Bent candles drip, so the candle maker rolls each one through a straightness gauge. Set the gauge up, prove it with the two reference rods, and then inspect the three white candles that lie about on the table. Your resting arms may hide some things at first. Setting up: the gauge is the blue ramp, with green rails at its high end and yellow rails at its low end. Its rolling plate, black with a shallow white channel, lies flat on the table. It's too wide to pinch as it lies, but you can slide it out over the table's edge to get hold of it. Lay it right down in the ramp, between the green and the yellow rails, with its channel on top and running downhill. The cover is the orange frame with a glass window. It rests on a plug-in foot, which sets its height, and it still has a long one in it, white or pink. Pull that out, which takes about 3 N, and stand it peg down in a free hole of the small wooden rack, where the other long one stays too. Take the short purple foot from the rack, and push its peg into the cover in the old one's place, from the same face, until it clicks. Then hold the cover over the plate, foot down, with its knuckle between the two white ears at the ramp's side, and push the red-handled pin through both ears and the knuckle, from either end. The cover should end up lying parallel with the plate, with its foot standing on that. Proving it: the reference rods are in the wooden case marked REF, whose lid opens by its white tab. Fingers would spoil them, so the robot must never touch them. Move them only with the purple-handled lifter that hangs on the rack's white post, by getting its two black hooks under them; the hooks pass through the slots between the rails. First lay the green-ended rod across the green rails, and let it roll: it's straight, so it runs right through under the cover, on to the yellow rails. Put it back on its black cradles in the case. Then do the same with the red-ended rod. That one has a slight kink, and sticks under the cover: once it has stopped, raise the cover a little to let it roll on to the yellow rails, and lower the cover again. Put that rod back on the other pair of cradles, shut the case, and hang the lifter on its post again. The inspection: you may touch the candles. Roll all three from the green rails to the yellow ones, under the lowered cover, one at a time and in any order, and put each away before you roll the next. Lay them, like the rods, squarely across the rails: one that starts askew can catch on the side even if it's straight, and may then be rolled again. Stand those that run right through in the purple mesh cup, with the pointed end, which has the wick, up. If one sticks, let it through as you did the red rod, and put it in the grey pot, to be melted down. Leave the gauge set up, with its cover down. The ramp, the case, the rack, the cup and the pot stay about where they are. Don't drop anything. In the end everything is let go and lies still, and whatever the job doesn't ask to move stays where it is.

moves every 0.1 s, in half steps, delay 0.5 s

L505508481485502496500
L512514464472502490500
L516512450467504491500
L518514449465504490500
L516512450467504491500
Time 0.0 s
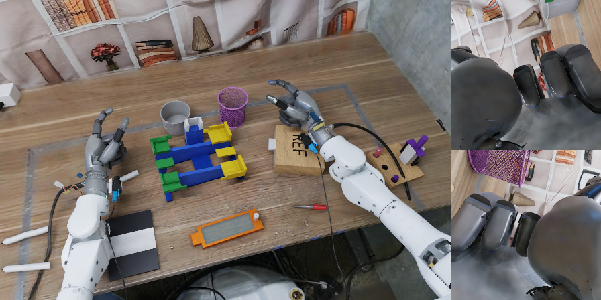C556 R529681417403486521487458410094e603660289 L432680393565474571443546568094e435661245

L518512451467504491500
L515514452467504491500
L513510454467504491500
L511510455467504491500
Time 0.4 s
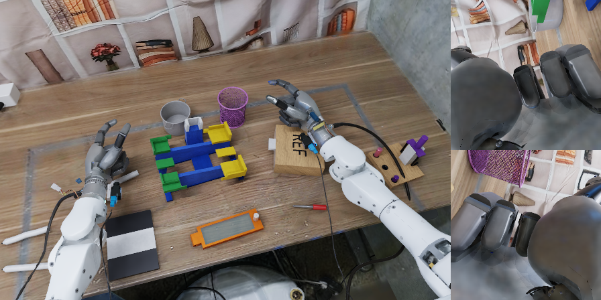C556 R529681417403486521487458410094e603660289 L434683387564482574448561560094e429659236

L512508456467504491500
L512508458467502491500
L509506461469502491500
L508504463469504491500
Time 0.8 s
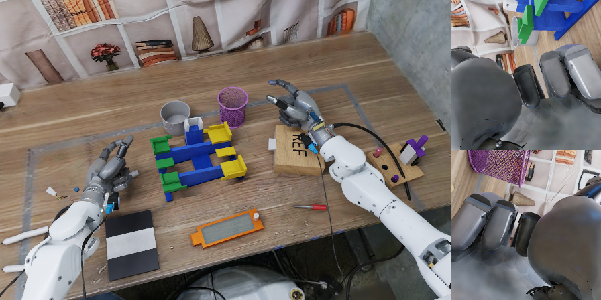C556 R529681417403486521487458410094e603660289 L438688376566498576456580541094e422654228

L508506463467504491500
L502504469471502492500
L500502477477500493500
L503504482481500495500
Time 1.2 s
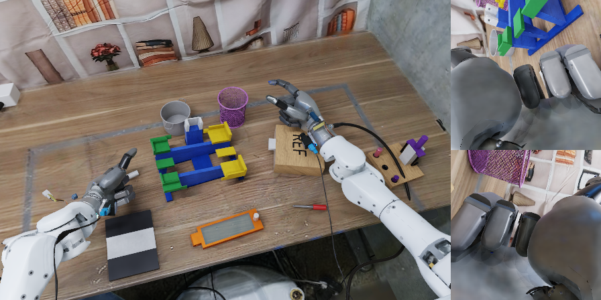C556 R529681417403486521487458410094e603660289 L441692366568512573464591519094e418650228

L502502492490502497500e473468509
L502502492492502498500e465460505
L496506484490502499500
L499506487488500499500
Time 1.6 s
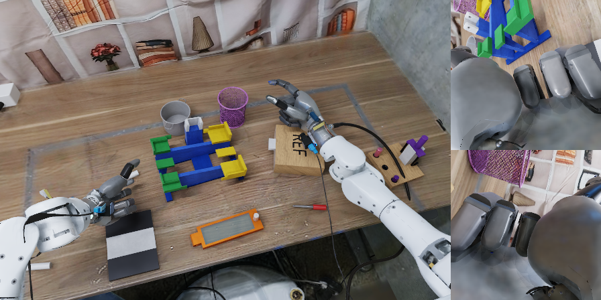C556 R529681417403486521487458410094e603660289 L444694358571523567471596498094e416648232

L499506487488500499500
L501504490490502497500e473462509
L501504490490502497500e469454508
L494504490493500502500
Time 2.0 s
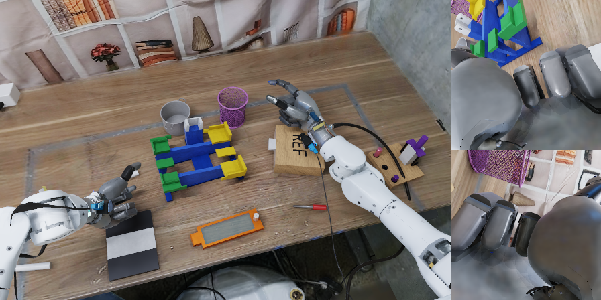C556 R529681417403486521487458410094e603660289 L445695355572526564474596490094e412643235

L495502496
Le493490502
Le495490503
hold
